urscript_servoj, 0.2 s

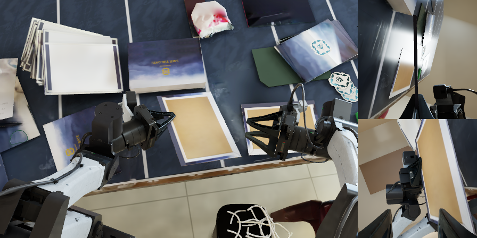R joints 2 112 74 -52 -80 21, 346 -55 162, -2 98 -18, -33 -17 -93, 43. L joints 2 74 17 34 37 -83, 326 142 116, 76 -57 -32, 33 -8 94, 2. Camera 1 9 915, 38 13 -92, 34 -94 1
servoj([0.0277, 1.9463, 1.2992, -0.9022, -1.3897, 0.3629]) # right
rq_move(143) # right
servoj([0.0317, 1.2891, 0.2899, 0.5966, 0.6380, -1.4558]) # left
rq_move(250) # left

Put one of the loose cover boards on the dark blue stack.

servoj([0.0277, 1.9463, 1.2992, -0.9022, -1.3880, 0.3629]) # right
rq_move(144) # right
servoj([0.0835, 1.4308, 0.2777, 0.9098, 0.8303, -1.5929]) # left
rq_move(255) # left
